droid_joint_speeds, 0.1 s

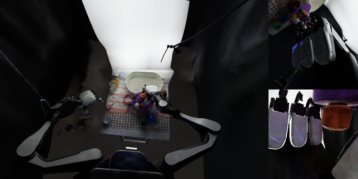R joints -17 -59 49 -86 -31 49, 454 -62 129, -2 77 -64, -100 -2 0, 71, tips 33 120 73, 35 23 80, 22 74 7, 37 72 -7, 50 71 -23. L joints 36 -10 50 58 -47 3, 337 260 204, -13 -42 -90, 77 -62 18, 94, tips 19 -131 79, 18 -11 83, 19 -76 9, 34 -74 0, 49 -77 -18. Camera -94 -8 1162, 52 1 -86, 4 -100 1

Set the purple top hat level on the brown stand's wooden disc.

[-0.10, -0.01, 0.06, -0.19, 0.05, 0.18, 0.71, 0.000, 0.000, 0.000, 0.000, 0.000, 0.000, 0.000, 0.000, 0.000, 0.000, 0.000, 0.000, 0.000, 0.000, 0.000, 0.00, 0.00, 0.00, 0.00, 0.00, 0.00, 0.00, 0.000, 0.000, 0.000, 0.000, 0.000, 0.000, 0.000, 0.000, 0.000, 0.000, 0.000, 0.000, 0.000, 0.000, 0.000]
